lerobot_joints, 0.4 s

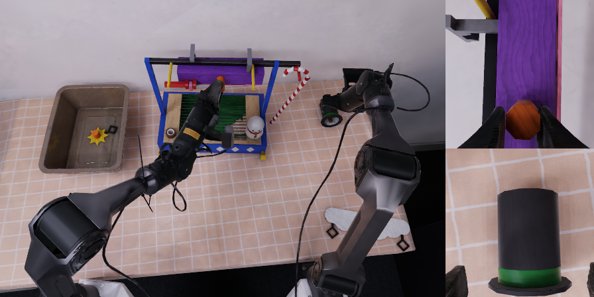R joints -19 123 -101 6 53 -18, 485 -445 88, 31 -2 -95, -8 -100 0, 74. L joints -43 111 -70 -20 -44 104, 448 -66 271, 86 -50 7, 7 -3 -100, 20. Camera 4 -29 856, 43 -5 -90, -8 -100 2
{"right_j1.pos": -18.6, "right_j2.pos": 123.1, "right_j3.pos": -100.5, "right_j4.pos": 6.4, "right_j5.pos": 53.2, "right_j6.pos": -17.9, "right_grip.pos": 73, "left_j1.pos": -43.3, "left_j2.pos": 111.4, "left_j3.pos": -70.3, "left_j4.pos": -19.8, "left_j5.pos": -43.6, "left_j6.pos": 104.3, "left_grip.pos": 20}

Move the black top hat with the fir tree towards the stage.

{"right_j1.pos": -18.6, "right_j2.pos": 123.1, "right_j3.pos": -100.5, "right_j4.pos": 6.4, "right_j5.pos": 53.2, "right_j6.pos": -17.9, "right_grip.pos": 74, "left_j1.pos": -43.3, "left_j2.pos": 113.0, "left_j3.pos": -69.3, "left_j4.pos": -19.1, "left_j5.pos": -44.7, "left_j6.pos": 102.8, "left_grip.pos": 0}
